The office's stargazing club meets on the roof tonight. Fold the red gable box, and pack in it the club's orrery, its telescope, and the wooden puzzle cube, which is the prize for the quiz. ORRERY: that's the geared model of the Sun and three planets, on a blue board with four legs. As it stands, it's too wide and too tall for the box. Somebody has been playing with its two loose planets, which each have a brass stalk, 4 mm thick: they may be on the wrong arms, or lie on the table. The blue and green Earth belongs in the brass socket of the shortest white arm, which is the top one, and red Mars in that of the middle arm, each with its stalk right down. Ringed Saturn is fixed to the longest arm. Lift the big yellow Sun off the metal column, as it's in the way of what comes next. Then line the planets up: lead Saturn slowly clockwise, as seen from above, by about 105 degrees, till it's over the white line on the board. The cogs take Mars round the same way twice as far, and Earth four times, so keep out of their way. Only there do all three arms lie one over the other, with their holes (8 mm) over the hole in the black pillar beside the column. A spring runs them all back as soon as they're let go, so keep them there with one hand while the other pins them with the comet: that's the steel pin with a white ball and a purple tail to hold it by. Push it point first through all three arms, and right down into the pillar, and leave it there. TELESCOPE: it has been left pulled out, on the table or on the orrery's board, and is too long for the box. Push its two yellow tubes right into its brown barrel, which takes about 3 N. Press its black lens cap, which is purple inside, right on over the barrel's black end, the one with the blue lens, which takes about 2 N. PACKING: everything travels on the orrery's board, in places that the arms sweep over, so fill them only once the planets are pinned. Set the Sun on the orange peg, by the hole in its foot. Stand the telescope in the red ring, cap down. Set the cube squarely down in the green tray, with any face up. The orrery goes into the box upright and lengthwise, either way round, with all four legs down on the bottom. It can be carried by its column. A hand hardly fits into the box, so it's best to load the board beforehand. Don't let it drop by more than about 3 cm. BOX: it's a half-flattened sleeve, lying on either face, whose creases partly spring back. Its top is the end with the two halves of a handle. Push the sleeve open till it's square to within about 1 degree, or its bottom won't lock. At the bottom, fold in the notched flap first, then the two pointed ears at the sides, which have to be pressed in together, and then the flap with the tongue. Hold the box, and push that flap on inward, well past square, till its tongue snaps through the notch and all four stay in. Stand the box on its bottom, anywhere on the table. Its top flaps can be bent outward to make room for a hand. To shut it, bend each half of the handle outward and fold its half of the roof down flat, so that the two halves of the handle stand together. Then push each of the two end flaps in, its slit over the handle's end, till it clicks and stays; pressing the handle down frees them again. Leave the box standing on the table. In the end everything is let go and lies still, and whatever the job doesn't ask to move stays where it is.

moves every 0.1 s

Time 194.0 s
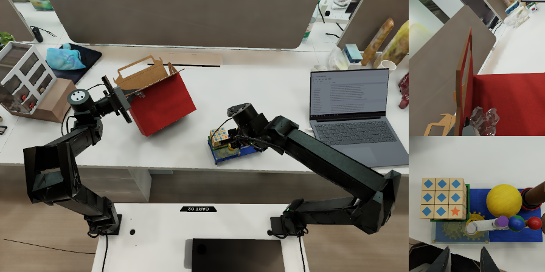C559 R528680361483583553596501529026 L448662394579501561540574446003

R502504498 L529504477527494519498
R502504498 L528512479527493519498
R502504499 L527517481527493519498
R502503499 L525525483526493518498
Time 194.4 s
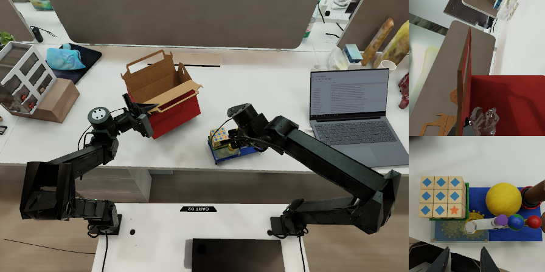C559 R528681361483584552596501529026 L462669383580501561519595474003

R501502499 L524529484526492517499
L520528488522493514499
L514523493519493511499
L505506500513494505499
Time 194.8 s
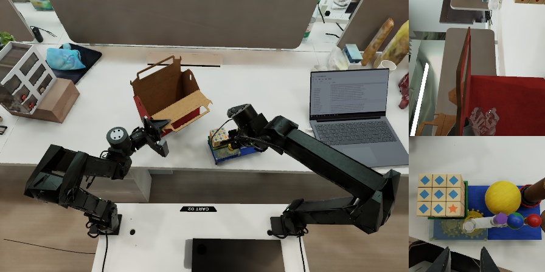C559 R529681361484584551596501529026 L471681377577499564501600500003

L500499502505496501499
L498498503
L497498503
L497498503
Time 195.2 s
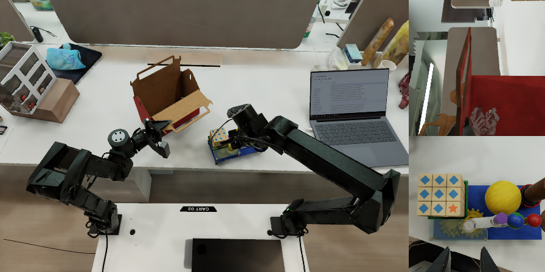C559 R529681361484584551596500529026 L471682377576499565499600503003

L498498503
L498498503
L498498503
L499498501
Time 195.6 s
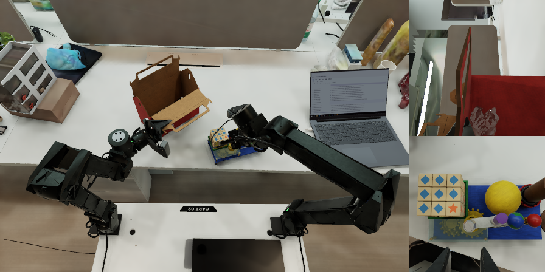C559 R529681361484584551596501529026 L471681377575498566500600502003

hold
hold
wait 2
R499506505
R498512509
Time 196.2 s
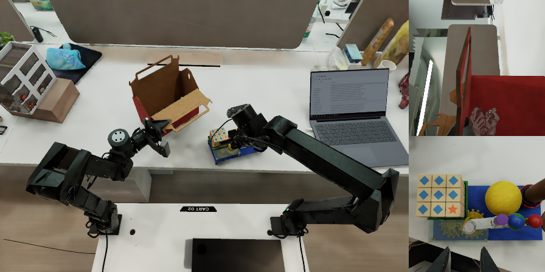C559 R528683361484584551596500528026 L471681377575498566501600502003

R498510508
R498509507
R497509508
R497510507
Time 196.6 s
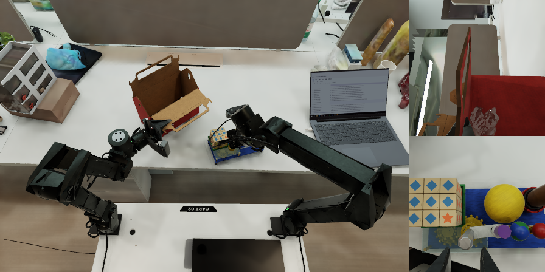C559 R528687364485585551596500528026 L471681377575498566501600502003

R497507506
R498506506
R498505504
R498505504
